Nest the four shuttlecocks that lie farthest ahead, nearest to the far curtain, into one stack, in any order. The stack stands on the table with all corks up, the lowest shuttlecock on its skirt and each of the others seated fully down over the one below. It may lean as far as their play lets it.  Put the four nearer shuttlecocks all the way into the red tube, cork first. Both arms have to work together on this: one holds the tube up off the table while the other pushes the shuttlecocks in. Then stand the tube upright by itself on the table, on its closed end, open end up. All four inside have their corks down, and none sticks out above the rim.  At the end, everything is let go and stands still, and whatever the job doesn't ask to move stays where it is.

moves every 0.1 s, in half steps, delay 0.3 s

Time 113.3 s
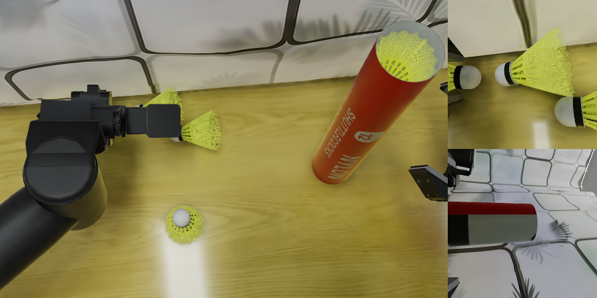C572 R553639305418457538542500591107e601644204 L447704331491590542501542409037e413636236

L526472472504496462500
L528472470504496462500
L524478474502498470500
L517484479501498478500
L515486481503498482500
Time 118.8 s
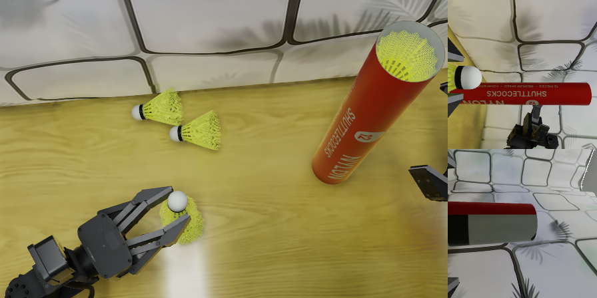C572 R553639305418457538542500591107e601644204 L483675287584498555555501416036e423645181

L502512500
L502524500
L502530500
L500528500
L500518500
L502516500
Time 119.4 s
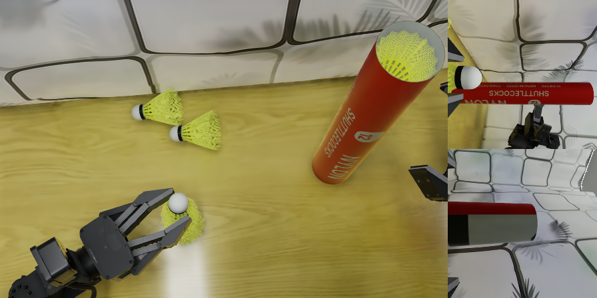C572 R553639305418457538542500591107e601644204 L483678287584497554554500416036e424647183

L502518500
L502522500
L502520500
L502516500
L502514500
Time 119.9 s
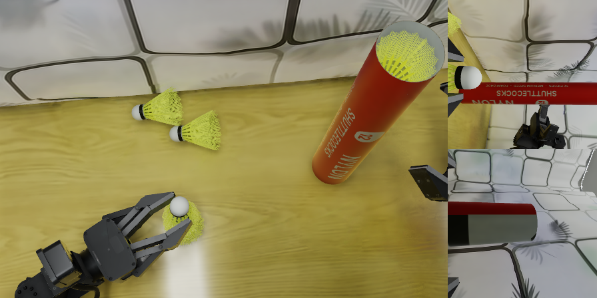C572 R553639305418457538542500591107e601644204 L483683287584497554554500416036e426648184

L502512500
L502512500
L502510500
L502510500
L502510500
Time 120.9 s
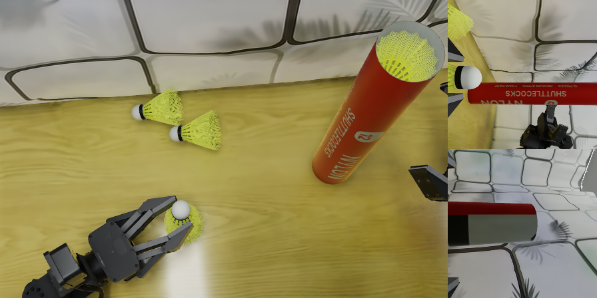C572 R553639305418457538542500591107e601644204 L483689287584497555555500416036e429650187

L502510500
L502510500
L502508500
L502504500
hold
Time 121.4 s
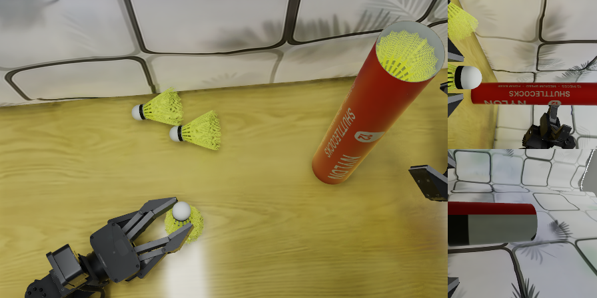C572 R553639305418457538542500591107e601644204 L483691287584497555555500416036e430651189

hold
hold
L502500498498500500523
L500500498498500500523
L500500498500500500516
hold
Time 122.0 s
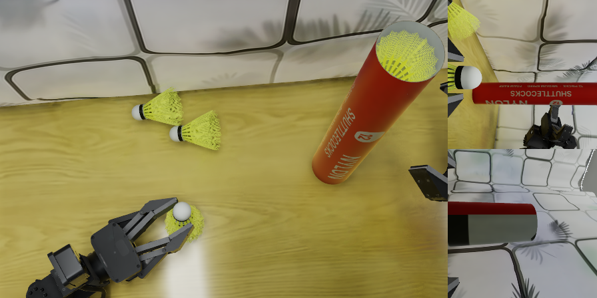C572 R553639305418457538542500591107e601644204 L483692287584497554554500416039e431651189

hold
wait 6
L486490493496498496500
L469480484490494493500
L459474481481488489500
L459470481473484484500
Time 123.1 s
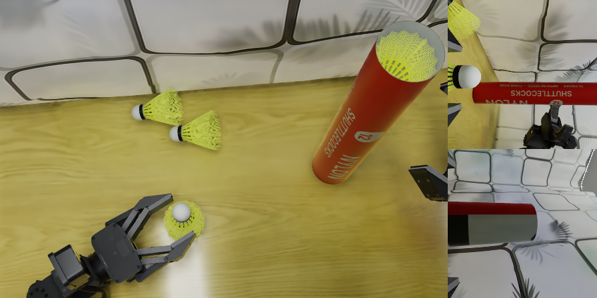C572 R553639305418457538542500591107e601644204 L483691287584497555555499416058e430650188

L463468482471482482500
L463470484471484480500
L467470490473486480500
L470472496471484480500
L474474500471486480500
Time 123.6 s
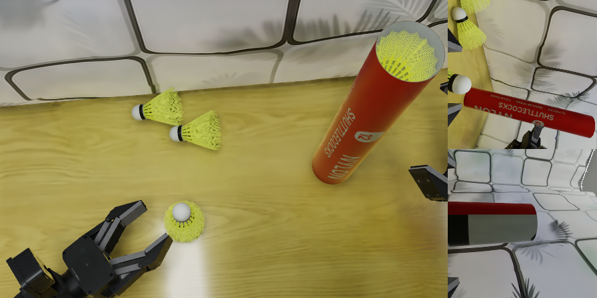C572 R553639305418457538542500591107e601644204 L474685283576499565563475426058e423643176

L474474500471488480500
L476476505471486482500
L480478507471486482500e493478478
L485480509471488482500e495484484
L483480515469486482500
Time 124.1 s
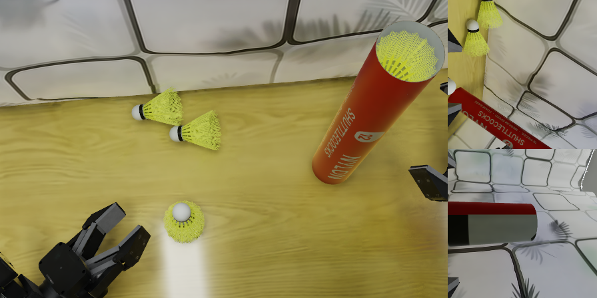C572 R553639305418457538542500591107e601644204 L466678283566506575563442448058e417635168

L487482519469486482500
L491484519469488484500
L493488522469488484500
L496488524469488486500
L498490528469486486500
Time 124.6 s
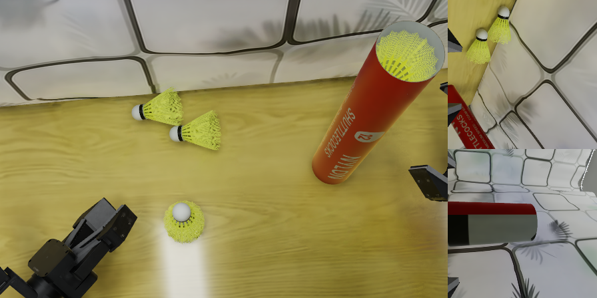C572 R553639305418457538542500591107e601644204 L463675286559517579557422473058e415632166

L502492530469486488500
L506494532471486488500
L508494534473486490500
L507496522482492493500
L509498521484492493500e521526519
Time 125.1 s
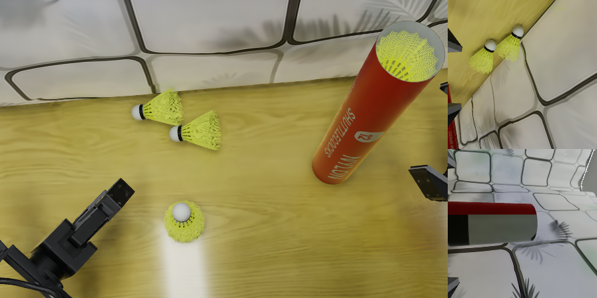C572 R553639305418457538542500591107e601644204 L463674292553534578548412506058e414634169

L509506523478488493500e529532522
L512502525481488491500
L510502525482488493500
L512508525478488493500
L514506525480488493500
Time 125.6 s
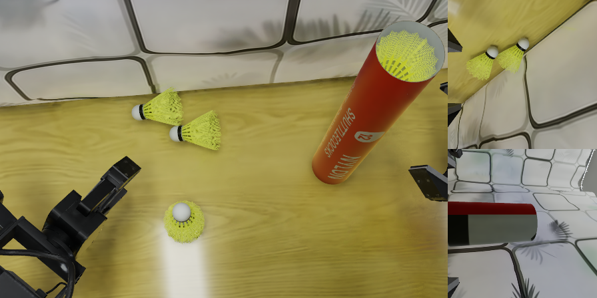C572 R553639305418457538542500591107e601644204 L465675298548547574540413529058e419641176

L514508525480486495500
L516510525480486495500
L518510525480488493500
L517512523480486495500
L518512525480486495500
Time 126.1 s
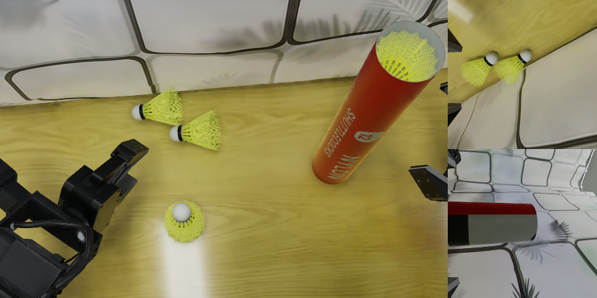C572 R553639305418457538542500591107e601644204 L467677303542559569533419549058e425647182

L519512523480486495500
L511508517488492497500
L513508515488492497500e506506528
L511516515482486497500e508508536
L519516519480486495500
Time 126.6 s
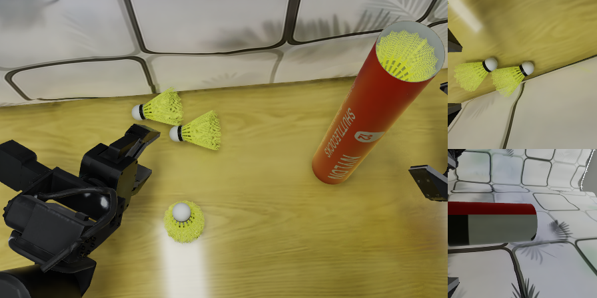C572 R553639305418457538542500591107e601644204 L471681308536569562524429566058e434652191

L515510513488492497500
L513508513490492497500
L509514511484488497500e498502534
L515512515484488495500e493500541
L513512513486492499500
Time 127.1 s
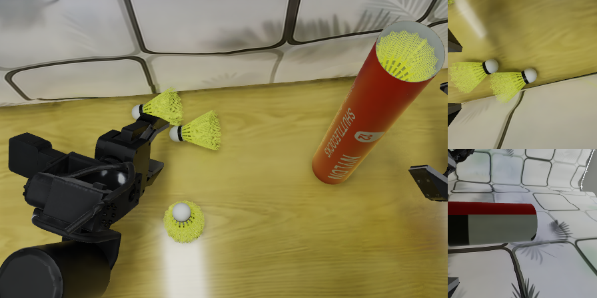C572 R553639305418457538542500591107e601644204 L474684311532577556516438576058e437654198

L510508507492494499500
L508506507492494497500
L506510508490492497500e484496529
L509510509490492497500e478494533
L506510508490494499500
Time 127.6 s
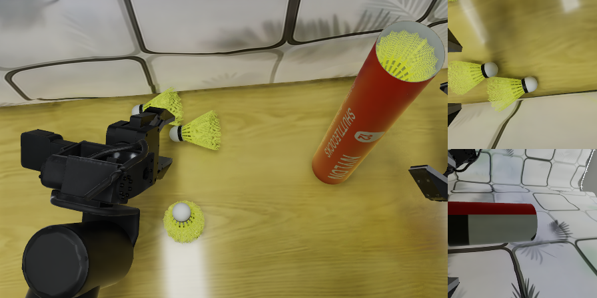C572 R553639305418457538542500591107e601644204 L476686314530582549508447584058e439655205

L508510505490494497500
L506508506492492497500
L504506504494494498500e479492523
L504506504494496498500e470490526
L502506506494498500500
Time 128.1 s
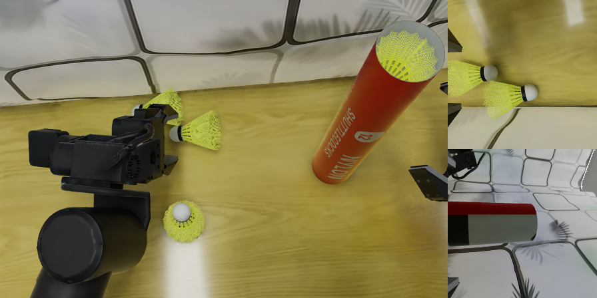C572 R553639305418457538542500591107e601644204 L478689315529585544501454589058e438654211

L506508506494496498500
L506510504492494497500
L506510504492494497500e487494523
L504508506492494497500e482490527
L500508506494496498500
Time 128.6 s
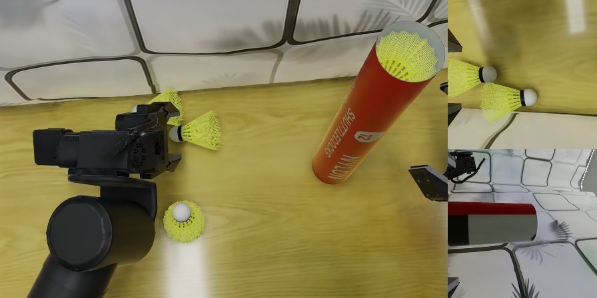C572 R553639305418457538542500591107e601644204 L479690316528587540496460591058e435653216

L504508504492496499500
L504508502494496498500
L504502504e489494515
Le485494511
hold
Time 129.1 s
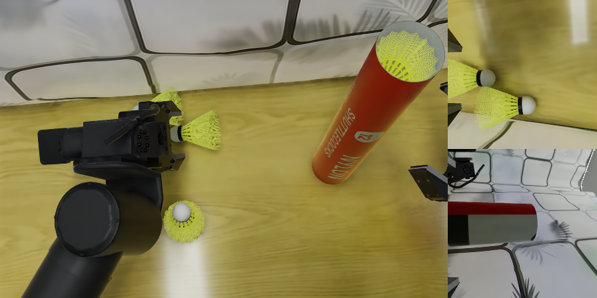C572 R553639305418457538542500591107e601644204 L479692317528589536492465593058e434652220

hold
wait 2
L504510504500498500493
L507520510500496500493
L509526509498496500494
L507524510e497496514
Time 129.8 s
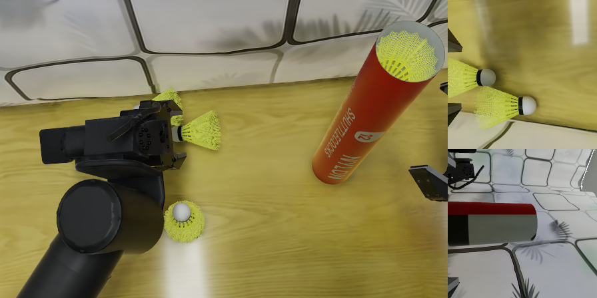C572 R553639305418457538542500591107e601644204 L480693318528589536490465593056e433652222

L506520508e491494515
L502518506
L502518506
L504518506
L506514506
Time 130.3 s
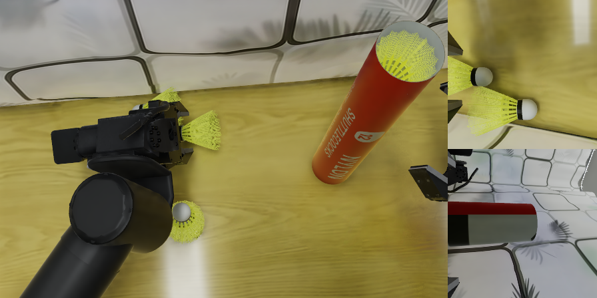C572 R553639305418457538542500591107e601644204 L482698320528589536489465593051e434651224

L506514504
L504510504e491494509
L504510502e489494511
L498510504
L500512502
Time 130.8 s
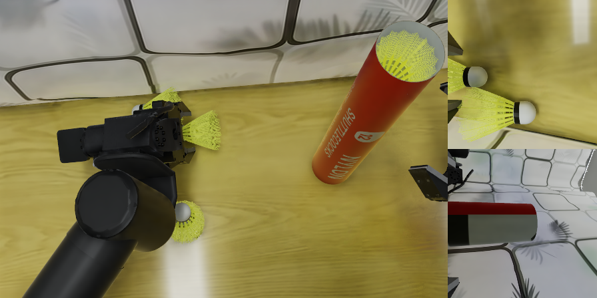C572 R553639305418457538542500591107e601644204 L483701321528589536488466593051e435651225

L500510504
L504510504
L504510504
L504510502
L504510504e493494510
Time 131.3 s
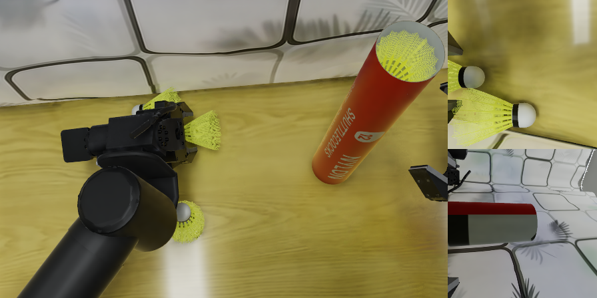C572 R553639305418457538542500591107e601644204 L483703322528589536489465593051e434651227

L504510504e491494511
L498510504
L498510502
L498506500
hold
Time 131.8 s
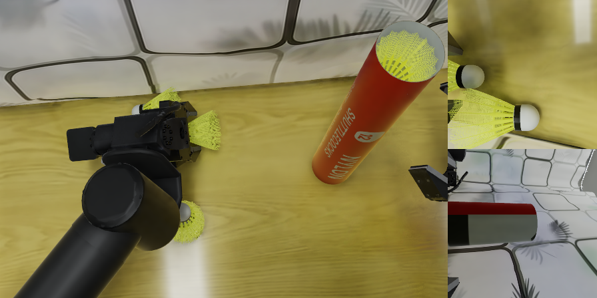C572 R553639305418457538542500591107e601644204 L484705323528589536489465593051e434650228

hold
hold
L502502500500500500482
L500502500500500500482
L500500500500500500487
hold
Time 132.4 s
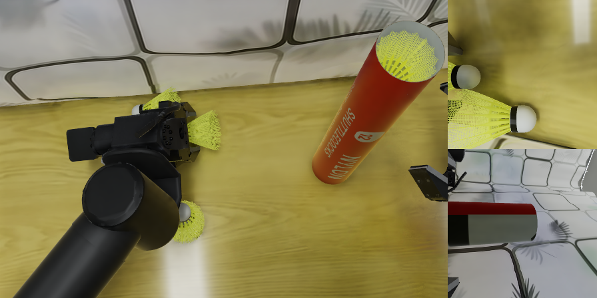C572 R553639305418457538542500591107e601644204 L484706323528589536489466593048e434650228

hold
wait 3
L500500500500498500507
hold
hold
L498486496504504506500
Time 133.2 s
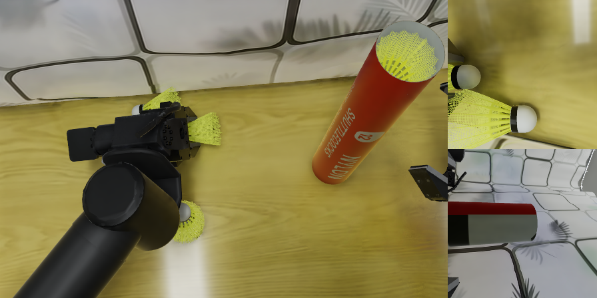C572 R553639305418457538542500591107e601644204 L484706323528589536488466593035e434650228

L494472492507506512500
L489466487511510521500
L489464485518514529500
L491464479518518529500
L488466475518518529500
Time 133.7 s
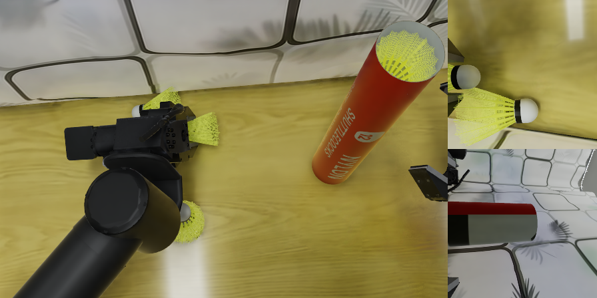C572 R553639305418457538542500591107e601644204 L482702322521589540495460592035e432649228

L484464475520516529500
L488466473518518529500
L488468469518518529500
L488468469520518529500
L490472467520516529500
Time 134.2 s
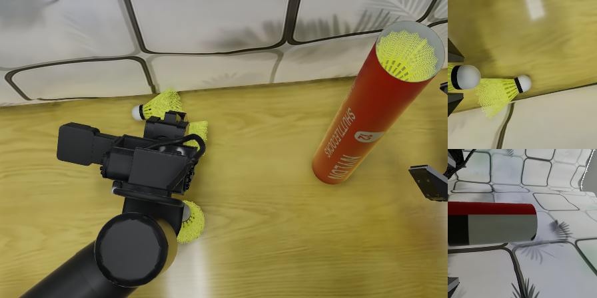C572 R553639305418457538542500591107e601644204 L479693317506585552518448583035e425648226

L492474464518516529500
L494476464518516529500
L494474464520516531500e484498471
L496476464518514531500e490502467
L498480462518512529500
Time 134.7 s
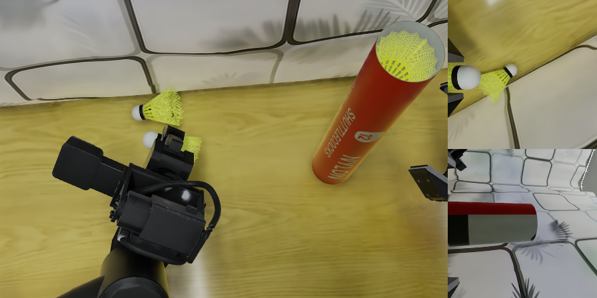C572 R553639305418457538542500591107e601644204 L476684310493574567545442568035e418645222

L498480466518512529500
L500482466518512531500
L502480468520512531500e498504464
L504484468518512531500e501506456
L502486468516510531500
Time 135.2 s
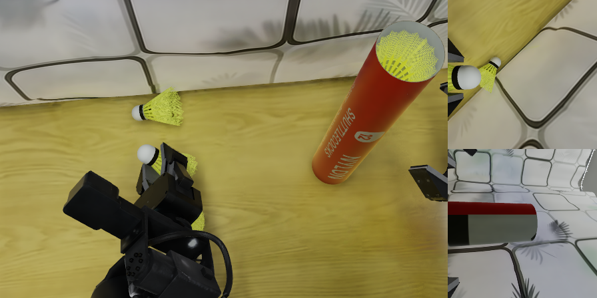C572 R553639305418457538542500591107e601644204 L475677303483556581568447551035e415645216

L502484472518508531500
L506486474518508531500e506506464
L508490475518510533500e509506455
L507494480514506527500
L503498484509504521500
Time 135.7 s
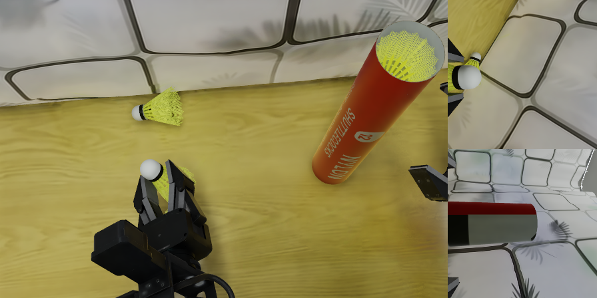C572 R553639305418457538542500591107e601644204 L477671295478532592587464533035e415646209

L505496488509504517500
L503498490507504514500e512504465
L503500492507504516500e515506459
L501500490507500514500
L501498492507502514500
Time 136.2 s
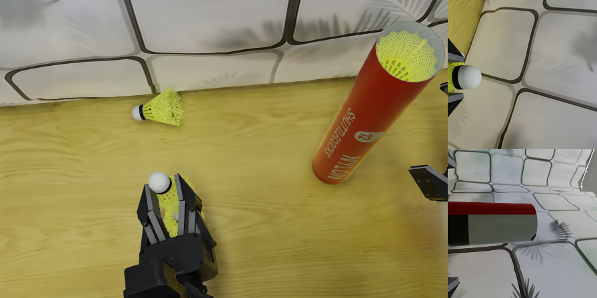C572 R553639305418457538542500591107e601644204 L478668292479518596594477525035e416646203

L504498494507504516500
L502500494505502512500e510502473
L502502494505500510500e516504469
L503504492502498508500
L506504494505500510500
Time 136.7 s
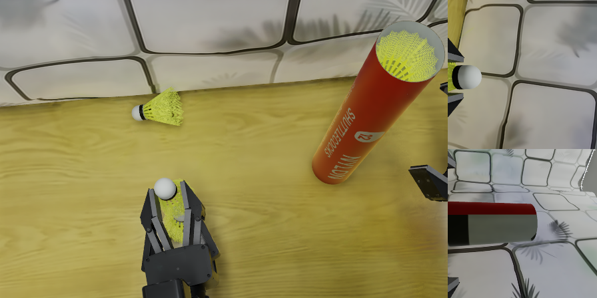C572 R553639305418457538542500591107e601644204 L480667290480508598597489521035e418647198

L506502494505502510500
L506504494503502510500e513502477
L506500494505500510500e516504473
L503504492502498508500
L502504496
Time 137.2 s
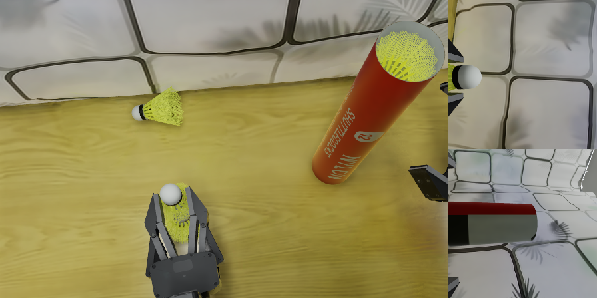C572 R553639305418457538542500591107e601644204 L481668288480503598598496520035e420648195

hold
hold
hold
hold
L500512500500500502500
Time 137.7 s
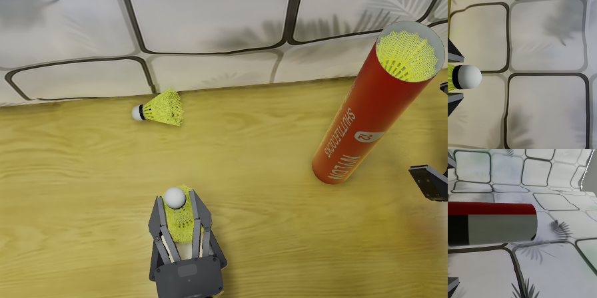C572 R553639305418457538542500591107e601644204 L482668287480501598598500520035e422648192

L500524500
L500530500500500504500
L502526500e517504487
L502514500500500504500e515504483
L498516500
L498518502
L500520500
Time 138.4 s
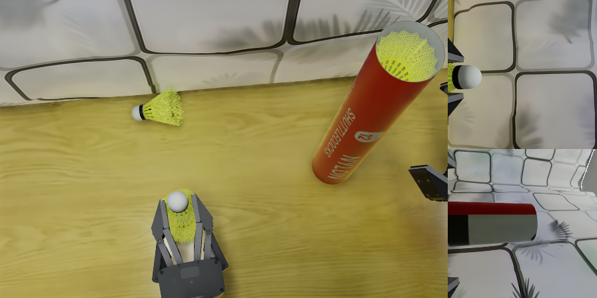C572 R553639305418457538542500591107e601644204 L482673287480500598598502520035e425649191

L500516502
L502516502
L502514502e511502491
L502510502e511502489
L498510500
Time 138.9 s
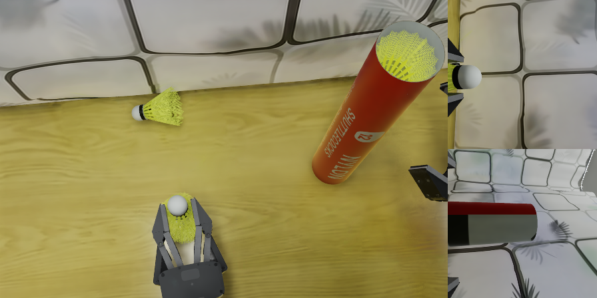C572 R553639305418457538542500591107e601644204 L482678287480500598598503520035e427650190

L498510500
L500510500
L500508502
L500508502
L500508502
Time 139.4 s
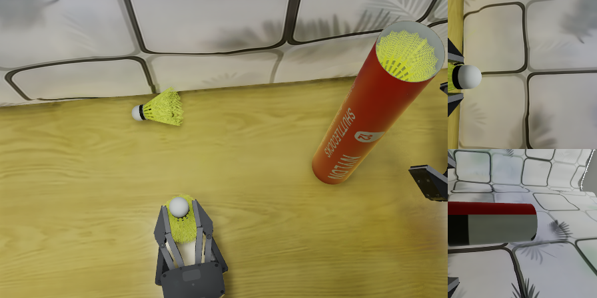C572 R553639305418457538542500591107e601644204 L482680287480500598598503520035e429650189

L500510502
L502508502
L502508502
L502508502
L502508502
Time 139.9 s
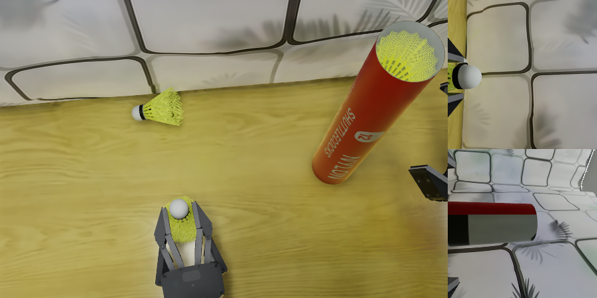C572 R553639305418457538542500591107e601644204 L482683287480500598598503520035e430651190

L502506502
hold
hold
hold
hold
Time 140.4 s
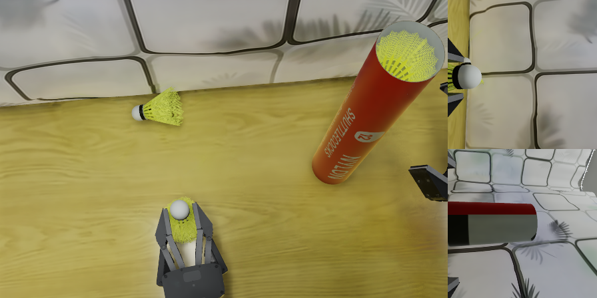C572 R553639305418457538542500591107e601644204 L482685287479500598598503520035e431651190

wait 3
L500500500500500500523
L500500500500500500523
L500500500500500500517
L500500500500500500505
hold
hold
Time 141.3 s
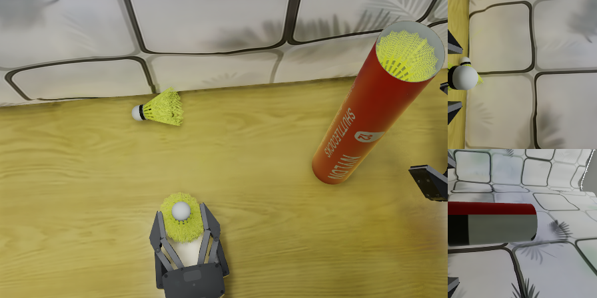C572 R553639305418457538542500591107e601644204 L482685287480500598598503520057e431651190

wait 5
L498490500498498492500
L494482500495496484500
L489480509490492475500
L485484515486490469500
L485482521488490469500
L485482521490490471500
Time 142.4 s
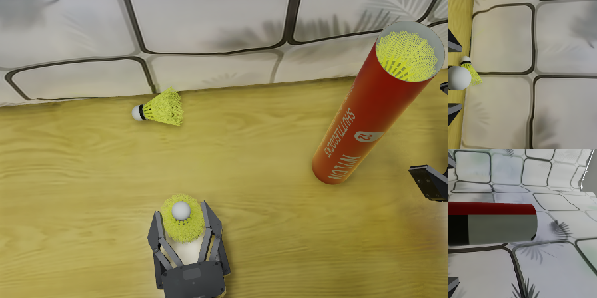C572 R553639305418457538542500591107e601644204 L482683288478505597597496522058e431651190

L487486519491492479500
L489486519491492481500
L487488523491490479500e512502493
L488486525491490477500e514502495
L485490523491490477500
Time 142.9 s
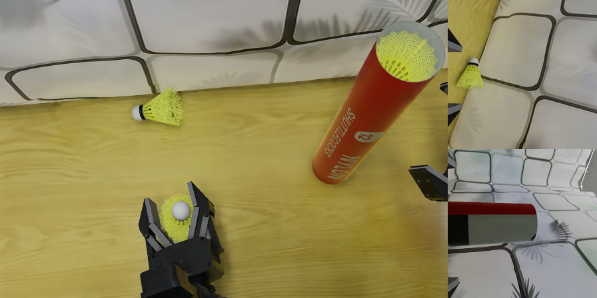C572 R553639305418457538542500591107e601644204 L478680293473522594591474532058e431651189

L486488525491492479500
L486488527491492479500
L489488519495494486500
L489492519495492486500
L489496521491490481500
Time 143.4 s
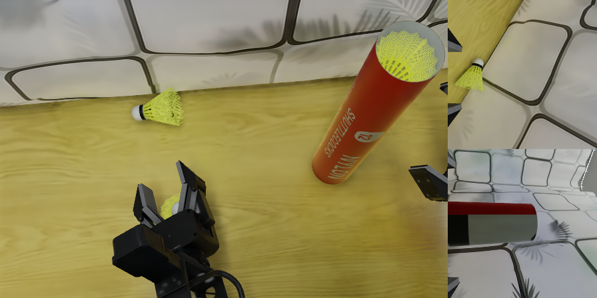C572 R553639305418457538542500591107e601644204 L476678298472535589583461541058e433652189

L486490529491490479500
L489492519495494488500
L489494519495492488500
L489500521491490481500
L486494529491488479500
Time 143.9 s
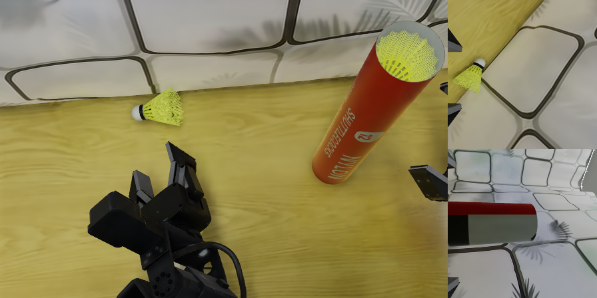C572 R553639305418457538542500591107e601644204 L474677303472545585573453549058e435653192

L486496529489488479500
L488496529489486477500
L488496525491488481500
L490500525491488481500
L488506527489486479500
